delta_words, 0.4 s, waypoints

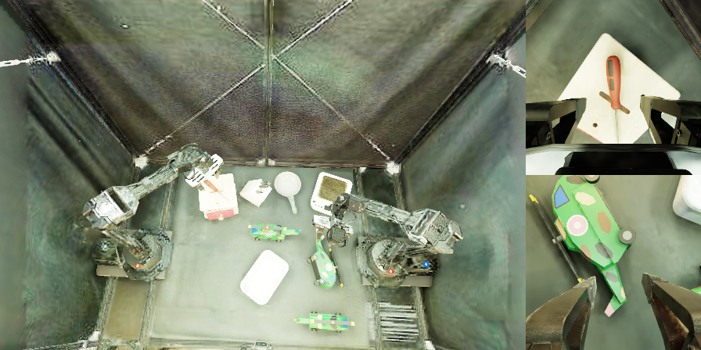R 236 1141 260, -26 79 -55, -96 -15 25, 46. L -211 1078 483, 0 100 1, 69 -1 72, 62. Camera 1244, 0 90 43, 100 0 0

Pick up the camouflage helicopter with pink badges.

R right 1 up 1 near 15 tipaway 1 ccw 13 tipleft 1 close 1 L up 1 away 1 tipaway 0
